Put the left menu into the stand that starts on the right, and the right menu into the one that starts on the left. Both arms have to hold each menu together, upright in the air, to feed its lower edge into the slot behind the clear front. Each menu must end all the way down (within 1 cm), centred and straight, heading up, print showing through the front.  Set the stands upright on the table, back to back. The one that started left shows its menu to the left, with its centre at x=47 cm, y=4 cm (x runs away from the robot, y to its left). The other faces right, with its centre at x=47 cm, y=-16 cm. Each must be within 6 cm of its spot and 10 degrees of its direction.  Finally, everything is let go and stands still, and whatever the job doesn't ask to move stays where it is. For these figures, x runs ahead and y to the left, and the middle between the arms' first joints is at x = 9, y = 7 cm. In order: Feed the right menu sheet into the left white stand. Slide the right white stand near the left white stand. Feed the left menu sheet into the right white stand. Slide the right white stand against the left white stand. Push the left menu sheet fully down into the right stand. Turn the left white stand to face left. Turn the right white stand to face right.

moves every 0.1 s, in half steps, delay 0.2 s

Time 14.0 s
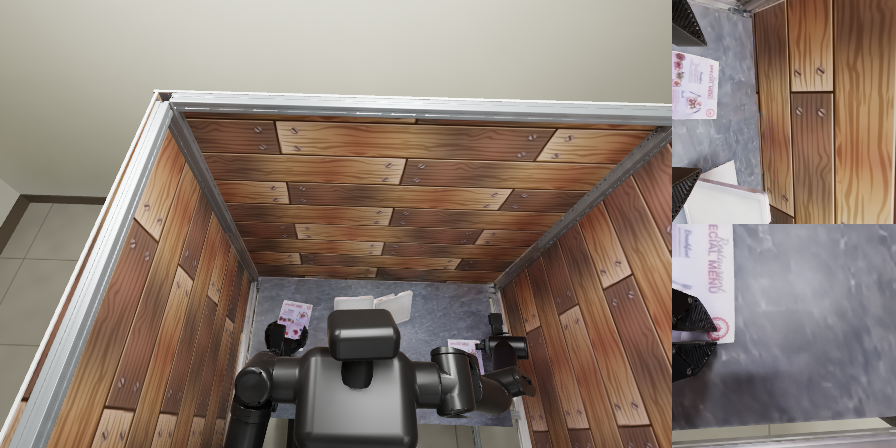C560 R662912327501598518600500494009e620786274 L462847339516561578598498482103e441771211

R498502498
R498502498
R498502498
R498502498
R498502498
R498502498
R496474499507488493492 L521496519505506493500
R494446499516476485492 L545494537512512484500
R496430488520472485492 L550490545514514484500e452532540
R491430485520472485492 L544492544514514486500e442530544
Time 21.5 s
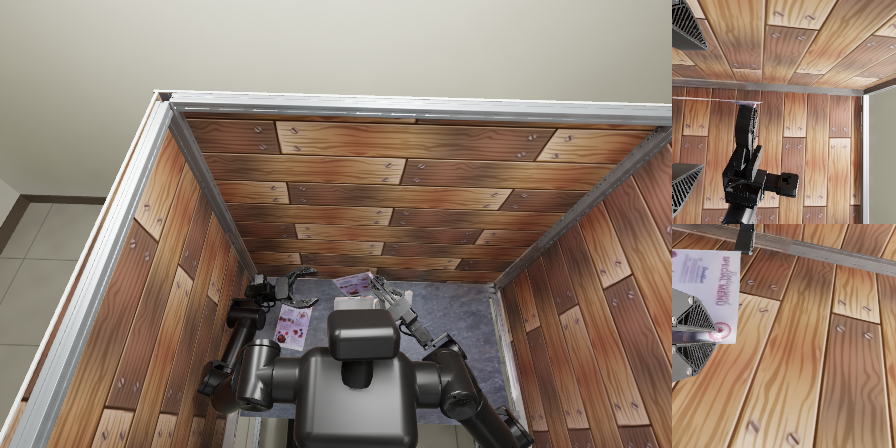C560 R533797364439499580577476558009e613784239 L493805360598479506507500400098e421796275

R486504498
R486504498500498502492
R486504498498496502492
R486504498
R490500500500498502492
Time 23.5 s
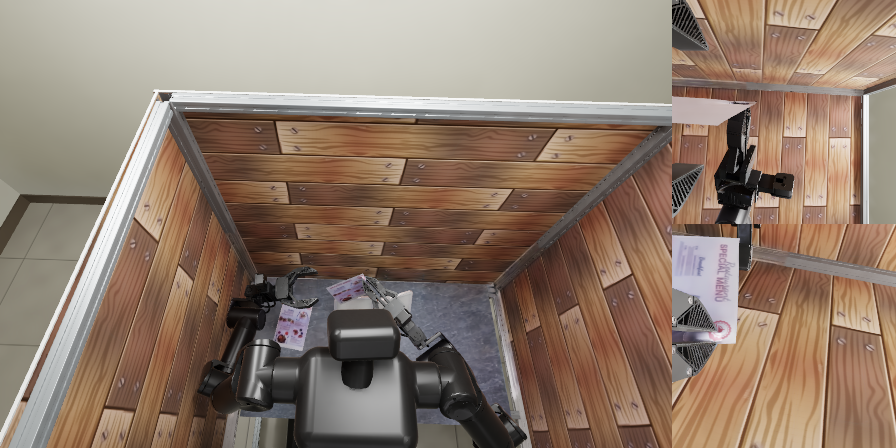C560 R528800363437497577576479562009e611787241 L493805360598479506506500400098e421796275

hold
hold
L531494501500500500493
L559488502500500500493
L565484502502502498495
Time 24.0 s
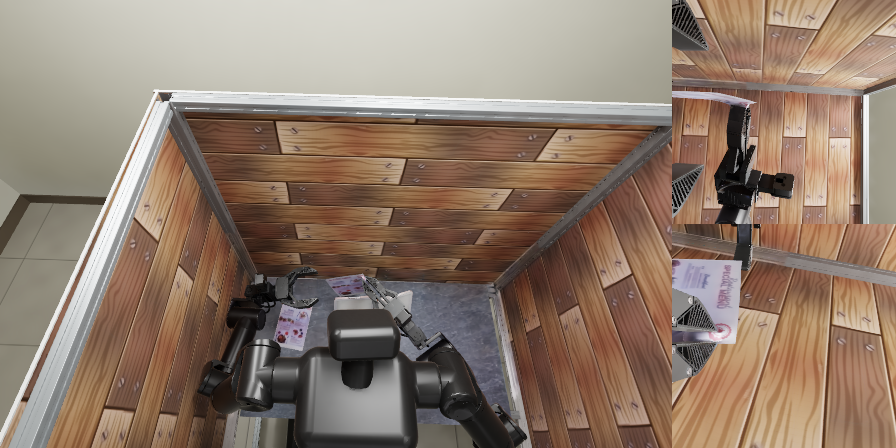C560 R528800363437497577576479562009e611787241 L494805360598480507507500400098e421797275

L547488502
L513494504500500498476
L488500504500500498476
L479506509500500500460
L480506513500498502469
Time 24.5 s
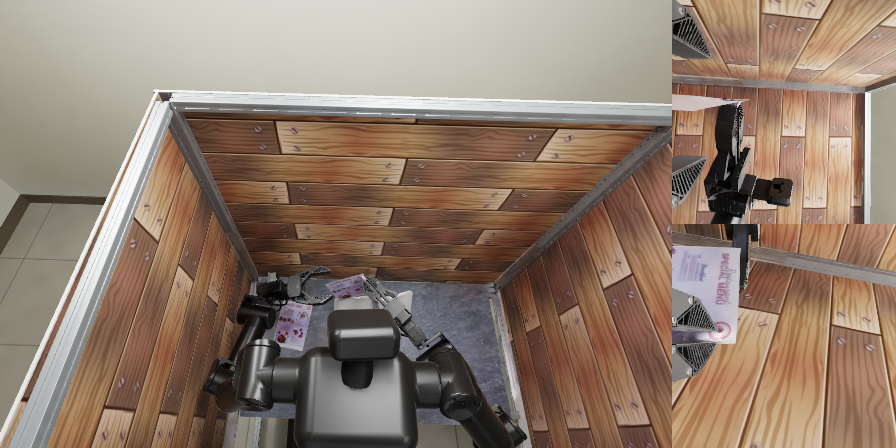C560 R528800363437497577576479562009e611787241 L503802360598479505505500400081e424798276

L480504515500498500460
L482504513500498500468
L488502512500498500479
L495500505500500500472
L498500502500500500478
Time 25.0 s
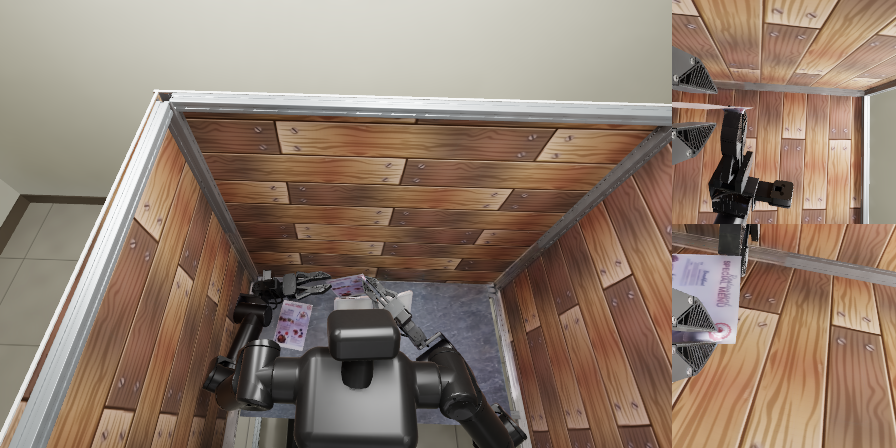C560 R528800363437497577576479562009e611787241 L499804363598479506506500400025e423798278

L498500502500500500487
L498502502500500500491
L498502502500498500491
L500500500500500500491
R500506500 L500506500
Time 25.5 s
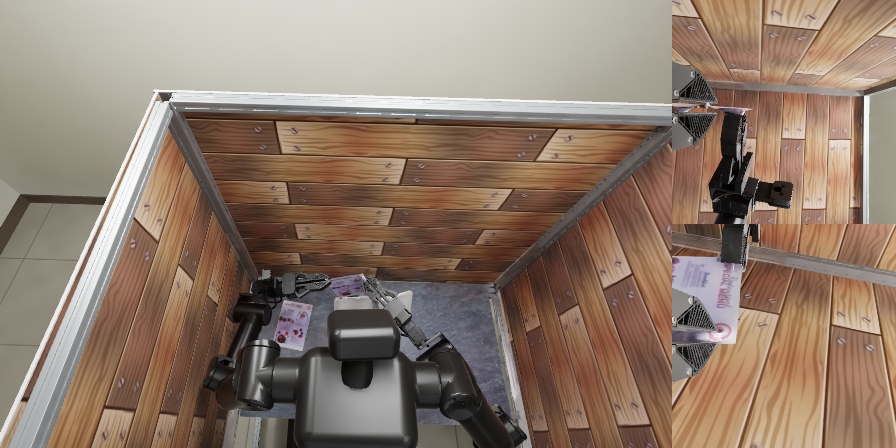C560 R528800363436497577576479562009e611787241 L498804363598479506506500400009e424798278

R500512500 L498512500
R500512502 L498512500
R501510504 L500512500
R498512502 L500512500
R498512502 L500510500
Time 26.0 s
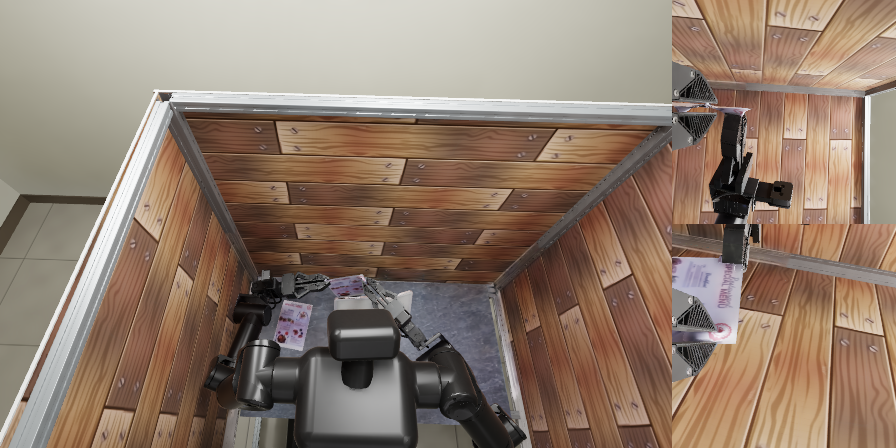C560 R528802363436498577576479562009e610787241 L498806363598479506506500400009e424798279

R500504502 L500506500
L502502500
hold
hold
hold
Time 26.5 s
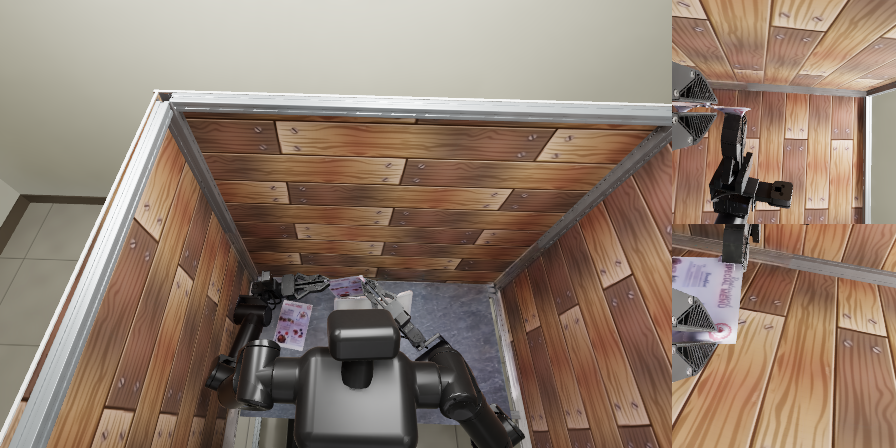C560 R527803363436498577576479562009e610787241 L498807363598479506506500400009e425798279

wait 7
R500508502 L500506502
R500514502 L502512502
R500516500 L502512500
R500514498 L502512500
R500514498 L500514500
R497516496 L502514500
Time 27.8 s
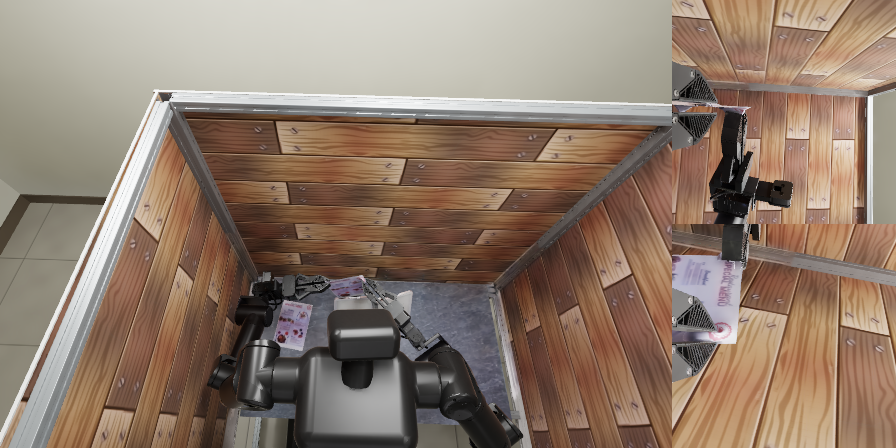C560 R528805364437497577576478561009e609788241 L498809363598479506506500400009e426799280

R497510496 L502508500
R498504498
hold
hold
hold
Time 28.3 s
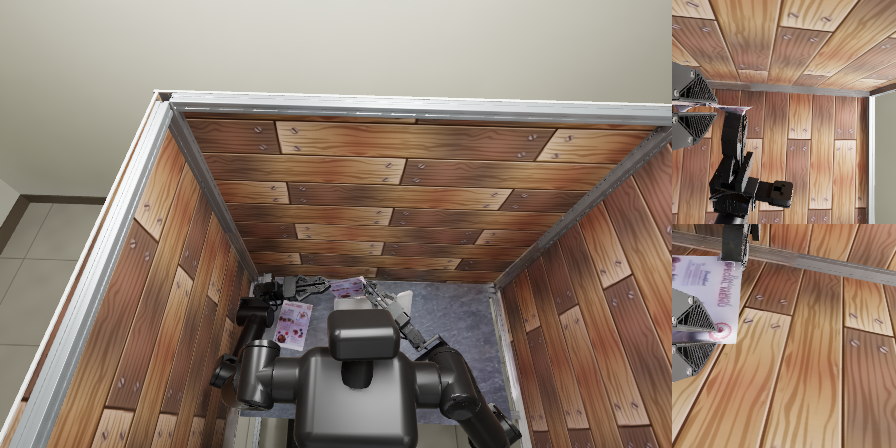C560 R528807363437497577576479562009e608789242 L498811363598479506506500400009e427799280

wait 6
R509510507495500509492 L508502509497500509492
R518520513490500516492 L517504516492500515492
R523524518490502514492 L521504515490500516492
R523524518490502514492 L522506513490502516492
R523526517492502513492 L520508511492502513492
R520524513494502511492 L516508512494502511492
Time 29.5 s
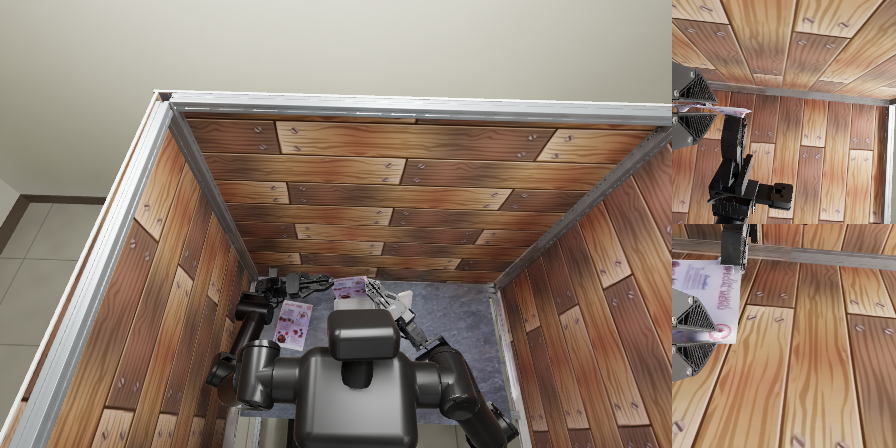C560 R532812366437496577577491563009e607790243 L502813366599488507506494400009e425798281

R516520510493502507492 L513510508493502509492
R507510505 L507504505497500507492
R505508503498500502492 L505504503499500504492
R507510505497500505492 L505508503497500505491
R509512505497500505492 L507508505497500505492
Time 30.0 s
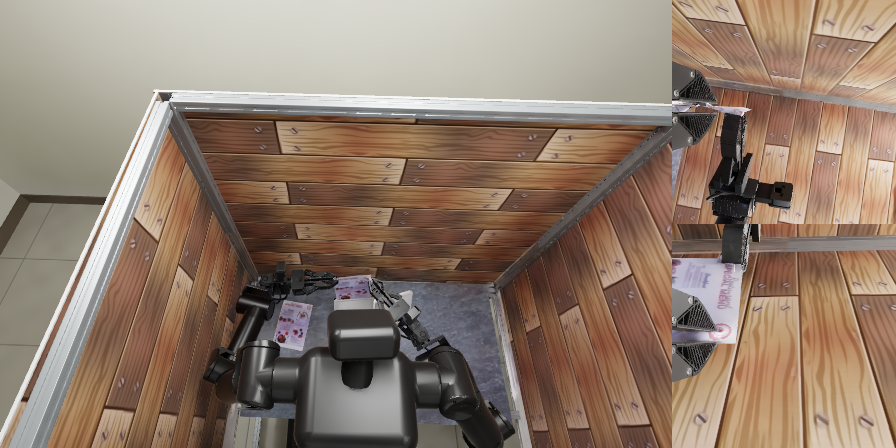C560 R535816368438496578578500562009e606791245 L506815368600497506506490401009e423797283

R507512505497500505492 L507506505497502505492
R507512505497502505492 L507506505497502505492
R507510505499502504492 L505506507497500507492
R504506501 L503504504
hold
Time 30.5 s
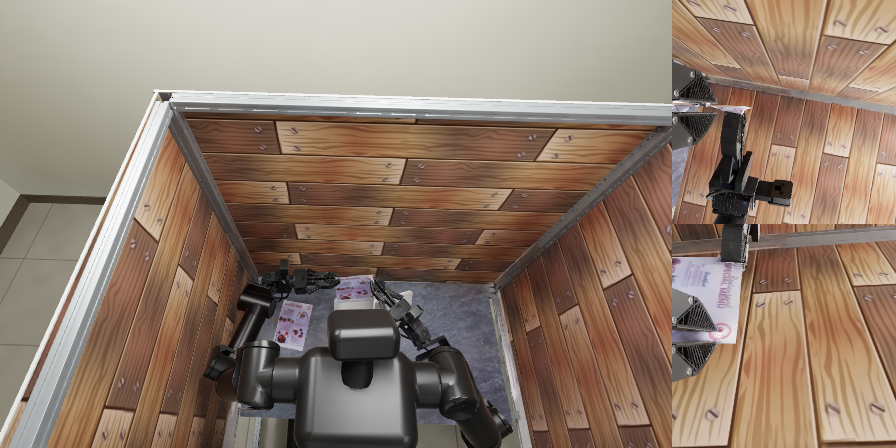C560 R537819369438496579579505562009e605792246 L508817369600501506506486401009e423797285

hold
hold
hold
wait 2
R503524504492500501492 L505524503494500501492
R507548505486500502492 L507546507488500502492
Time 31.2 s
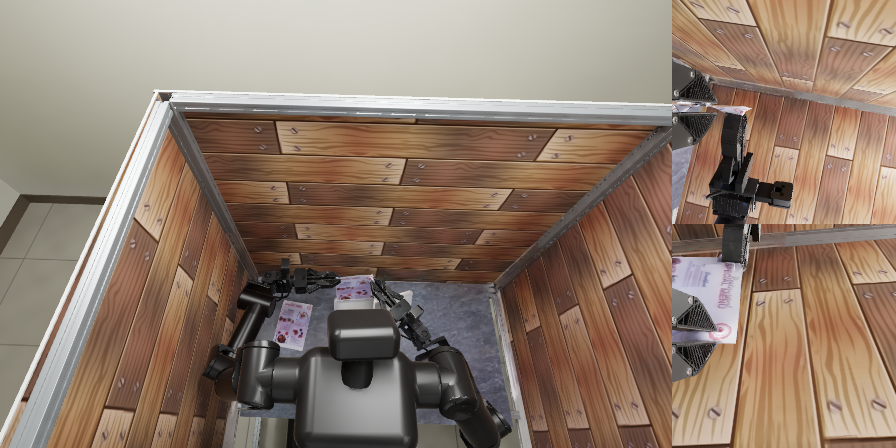C560 R538820369439495579579505561009e604793246 L508817370600502506506486401009e423796285

R507556507486500502492 L511554508486502502492
R507556507486500502492 L512552510486502502492
R504556501490502502492 L507552505490500500492
R501556494494502501492 L503552495494500499492
R498558488496500501518 L504556489494500499492
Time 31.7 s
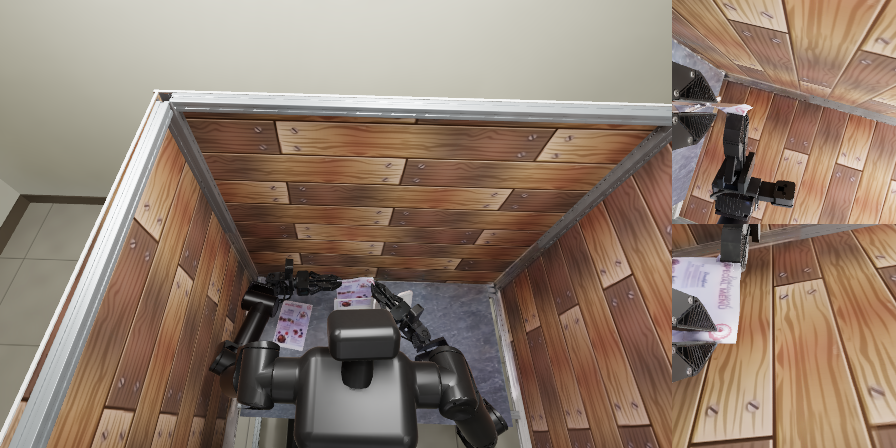C560 R539832370439502579579514560009e603794248 L509829371600505505506477403009e427798289

R500556490496500499518 L504556489494500499492
R503530493496500499527 L505538493
R505502493498500500518 L506518497
R517474481500500500517 L506516497
R525466470500500498510 L505524493
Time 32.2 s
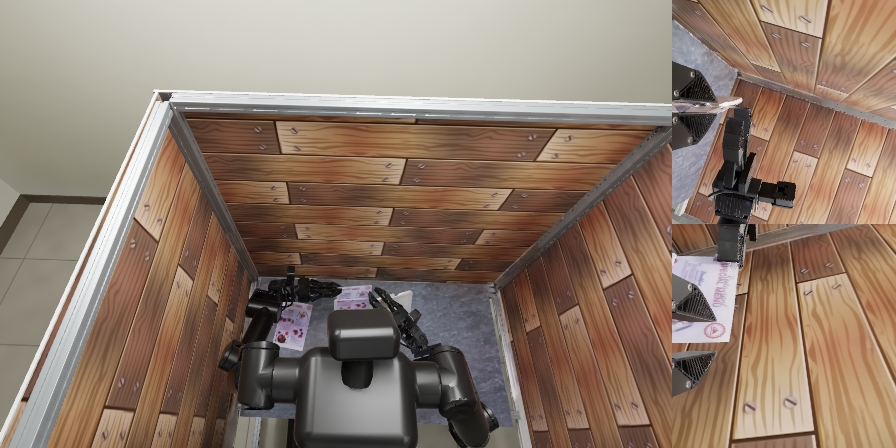C560 R539843368439505579579516560030e599796249 L509841369600505505506472404009e432799291

R522476474500500498506 L503518495
R510492486 L505520495
R504500497 L505526493
L507526493
R504500501 L506512497
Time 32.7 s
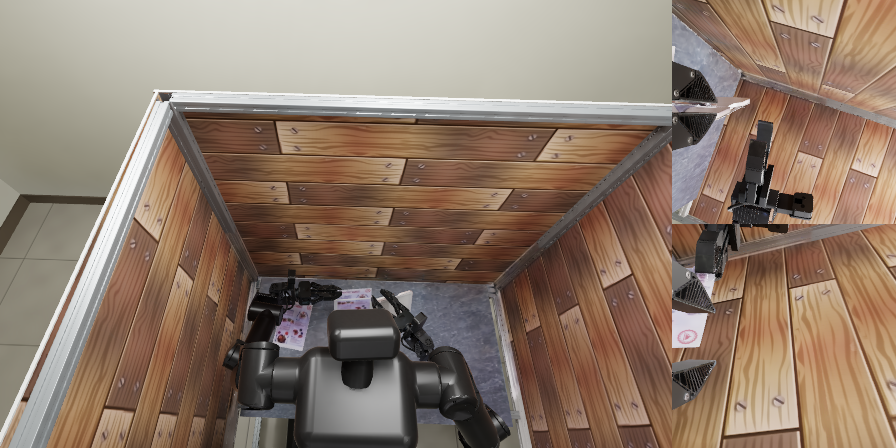C560 R542837363439505579578516560043e603793244 L510847367600505505506473404009e435800292

R504500501 L506510497
R504500501 L504512497
L504512497
L504510497
L506512497
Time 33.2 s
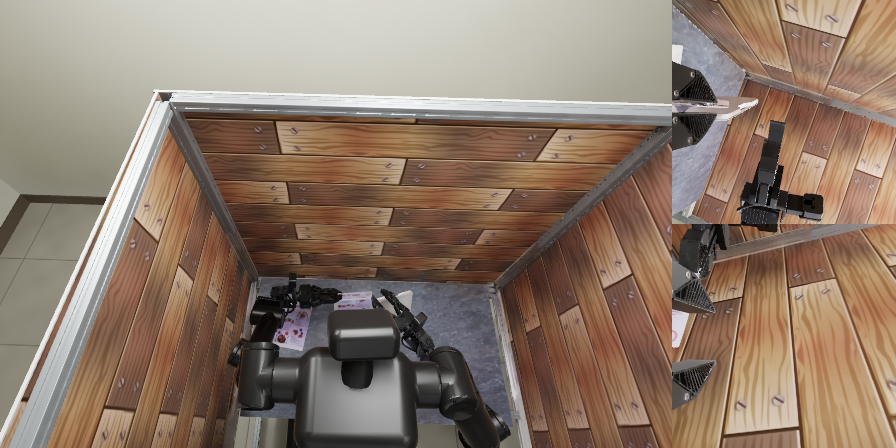C560 R543837364439505579579516560043e603793244 L510851366600505505506472404009e439800294

L506512497
L504506497
L504502499500500500520
L504500501500500500520
L502498502500500498516
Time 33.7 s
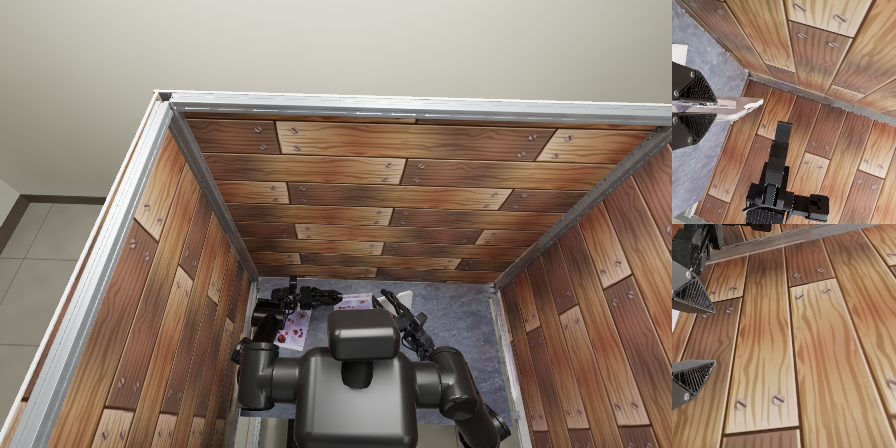C560 R543837364439506579579516560043e603792244 L510854365600505505506472404010e441800296

L502498500500500498506
L502496502
hold
hold
hold
